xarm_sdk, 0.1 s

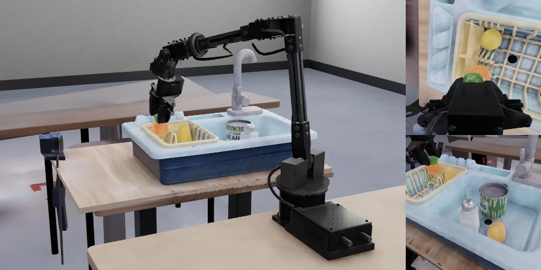R 359 151 125, 33 5 -94, -93 -15 -34, 28. Camera -860 599 450, 87 -40 -28, -42 -91 0
arm.set_servo_cartesian([358.6, 150.6, 125.5, -160.2, -0.2, -80.9])
arm.set_gripper_position(468)

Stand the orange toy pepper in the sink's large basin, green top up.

arm.set_servo_cartesian([357.5, 152.1, 129.8, -159.4, 0.7, -80.7])
arm.set_gripper_position(340)
